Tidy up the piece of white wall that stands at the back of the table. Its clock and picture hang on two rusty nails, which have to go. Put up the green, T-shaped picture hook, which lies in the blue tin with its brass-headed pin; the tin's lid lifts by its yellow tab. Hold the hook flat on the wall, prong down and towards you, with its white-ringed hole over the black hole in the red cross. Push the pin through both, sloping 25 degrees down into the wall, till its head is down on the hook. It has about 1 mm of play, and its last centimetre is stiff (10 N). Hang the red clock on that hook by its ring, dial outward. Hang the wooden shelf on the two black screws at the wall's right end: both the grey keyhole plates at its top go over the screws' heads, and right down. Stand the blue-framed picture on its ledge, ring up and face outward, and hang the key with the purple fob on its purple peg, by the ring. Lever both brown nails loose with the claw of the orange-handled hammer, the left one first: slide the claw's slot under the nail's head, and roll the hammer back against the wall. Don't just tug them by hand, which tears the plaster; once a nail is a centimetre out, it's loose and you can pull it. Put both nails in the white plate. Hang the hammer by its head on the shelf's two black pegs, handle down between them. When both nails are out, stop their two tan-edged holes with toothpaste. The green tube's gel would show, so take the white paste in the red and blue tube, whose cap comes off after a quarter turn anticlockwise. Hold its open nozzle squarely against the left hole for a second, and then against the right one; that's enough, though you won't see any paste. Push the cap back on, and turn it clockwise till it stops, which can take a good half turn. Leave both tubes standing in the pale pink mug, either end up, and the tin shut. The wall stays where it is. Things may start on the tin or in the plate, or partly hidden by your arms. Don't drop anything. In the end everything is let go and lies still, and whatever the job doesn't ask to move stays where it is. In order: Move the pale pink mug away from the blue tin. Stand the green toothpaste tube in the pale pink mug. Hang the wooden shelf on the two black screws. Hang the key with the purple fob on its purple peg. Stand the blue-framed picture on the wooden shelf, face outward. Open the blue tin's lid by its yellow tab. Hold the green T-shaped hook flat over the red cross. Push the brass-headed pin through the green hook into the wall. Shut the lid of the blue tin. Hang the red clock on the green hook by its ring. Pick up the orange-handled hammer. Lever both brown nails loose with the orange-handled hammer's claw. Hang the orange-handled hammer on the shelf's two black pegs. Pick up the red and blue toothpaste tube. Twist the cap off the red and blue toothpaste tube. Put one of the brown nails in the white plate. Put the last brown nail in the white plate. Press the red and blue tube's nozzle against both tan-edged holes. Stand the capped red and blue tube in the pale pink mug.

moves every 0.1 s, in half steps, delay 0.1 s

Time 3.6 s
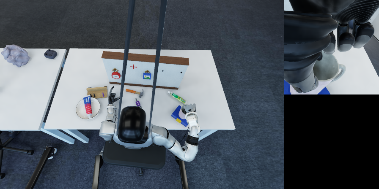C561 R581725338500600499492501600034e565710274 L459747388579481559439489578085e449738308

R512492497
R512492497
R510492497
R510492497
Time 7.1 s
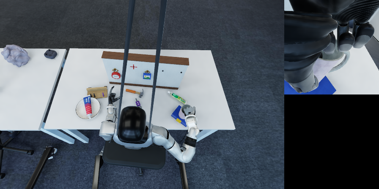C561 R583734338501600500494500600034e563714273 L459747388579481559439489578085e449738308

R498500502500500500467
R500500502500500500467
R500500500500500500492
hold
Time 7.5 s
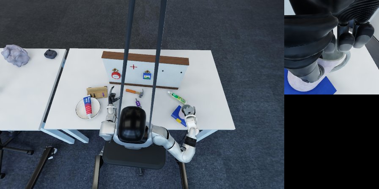C561 R583734338501600499494501600002e563714273 L459747388579481559439489578085e449738308

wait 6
R500490500
R500480500
R500470500
R500462504
R498460506
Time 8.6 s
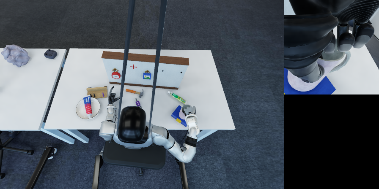C561 R583731337501600498494502600002e564712273 L459747388579481559439489578085e449738308

R498462506
R500472504
R500482504
R500488504
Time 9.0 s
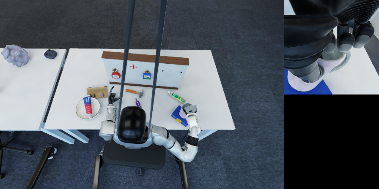C561 R583728337501600498494502600002e565711274 L459747388579481559439489578085e449738308

R500490504
R500490504
R500490504
R500490504
R500492504
R500492504
R500494504
R500494504
R500494504
R500494504
R500494504
R500494502
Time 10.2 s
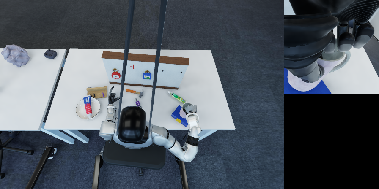C561 R583727337501600499494501600002e565711274 L459747388579481559439489578085e449738308

R500496502
hold
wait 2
R524500502500516500500
R546500502500530500500
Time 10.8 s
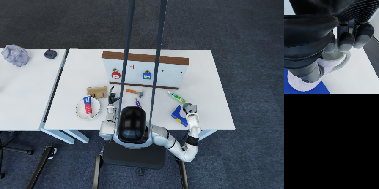C561 R583726338501600500495500600002e565711274 L459747388579481559439489578085e449738308

R564504501498544500500
R568508497498548500500
R568508497498548500500
R570508497498548500500
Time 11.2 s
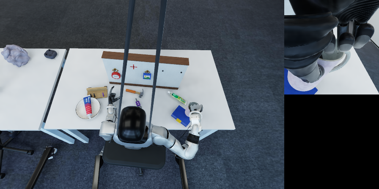C561 R594727339500600500520500598002e567711278 L459747388579481559439489578085e449738308

R570508497496546500500
R570510497496548500500
R568516495496546500500
R566522495496544500500
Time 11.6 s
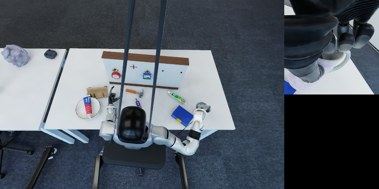C561 R605728339499600500545500589002e568711283 L459747388579481559439489578085e449738308

R560536493496538498500
R554546496496532498500
R536536495496520496500
R524536496496514496500
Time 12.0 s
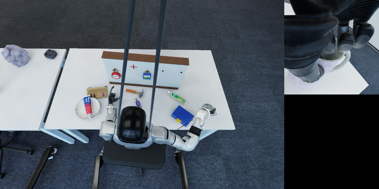C561 R614734339498600500562501579002e569712288 L459747388579481559439489578085e449738308

R518534497496510496500
R516534499498508496500
R512522499498504496500
R508518499
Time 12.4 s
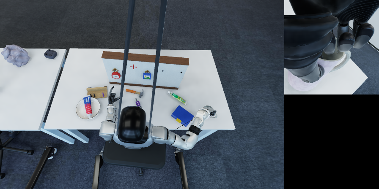C561 R616740338498600499566502575002e569714290 L459747388579481559439489578085e449738308

R506514502
R504516502
R502514502
R502512502
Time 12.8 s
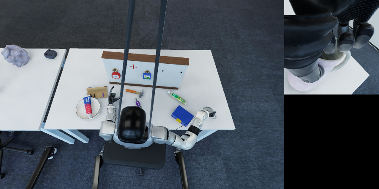C561 R616743338498600499566502575002e568715290 L459747388579481559439489578085e449738308

R502512502
R504512502
R504508502
R500506500
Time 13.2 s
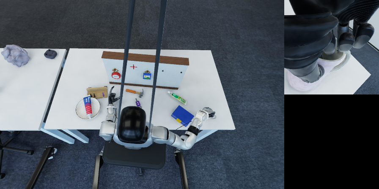C561 R616744339499600500566500575002e568716290 L459747388579481559439489578085e449738308

R498506500
R498506500
R498506500
R498506500
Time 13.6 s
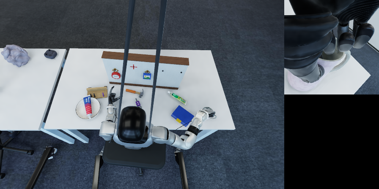C561 R617744339500600500566500575002e568716290 L459747388579481559439489578085e449738308

R498506498
R498506498
R498506498
R498506498
R498506498
R498506498
R498506498496500500540
R498504498496500500540
R498504498498502502537
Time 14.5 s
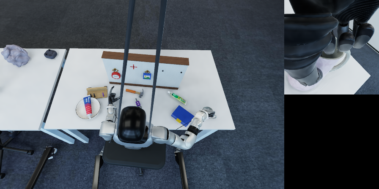C561 R616745339500600499565501576033e567716291 L459747388579481559439489578085e449738308

R500500500500502500516
R500500500500500500508
hold
hold
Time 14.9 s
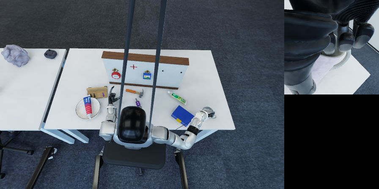C561 R616745339500600498565501576047e568715291 L459747388579481559439489578085e449738308

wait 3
R498470502
R498444504502500502500
R484426521507500508500
R471428534511498513500
R458444551513496519500
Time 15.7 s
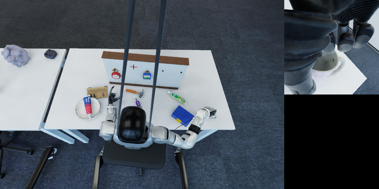C561 R614735341497600500565502576047e569713292 L459747388579481559439489578085e449738308

R452460558516496521500
R452474558513496519500
R450486558511496519500
R446496560509496519500
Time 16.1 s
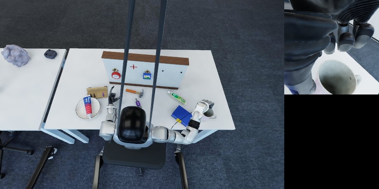C561 R607729352486599509563502577047e570712299 L459747388579481559439489578085e449738308

R444500560509494519500
R446508560509494515500
R447514562509494513500
R448518560509494513500
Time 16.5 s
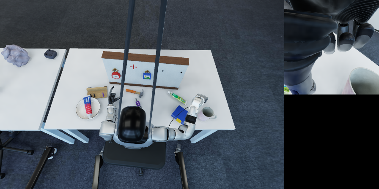C561 R598729361476596514560503580047e568713305 L459747388579481559439489578085e449738308

R452522558507494510500
R452528560507494508500
R452530560506494506500
R454536558506494504500
